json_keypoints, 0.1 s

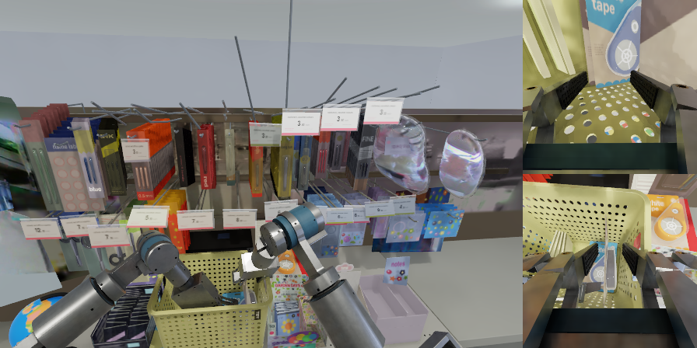R 610 22 209, 58 14 -80, 22 -97 0, 42. L 537 75 94, 11 -44 -89, 9 -89 45, 73. Base. Camera 39 0 745, 94 -1 -34, -1 -100 2
{"right": {"points": [539.7, 6.0, 304.7, 602.7, 52.9, 208.7, 616.6, -8.0, 208.5]}, "left": {"points": [523.9, 128.3, 201.0, 540.8, 34.0, 115.1, 532.4, 116.4, 73.1]}, "base": [0.0, 0.0, 0.000]}

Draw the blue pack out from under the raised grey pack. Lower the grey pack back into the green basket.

{"right": {"points": [539.5, 5.7, 295.2, 607.1, 31.4, 198.9, 611.6, 11.9, 198.9]}, "left": {"points": [524.4, 127.8, 196.0, 541.2, 32.3, 110.8, 533.0, 116.7, 67.7]}}
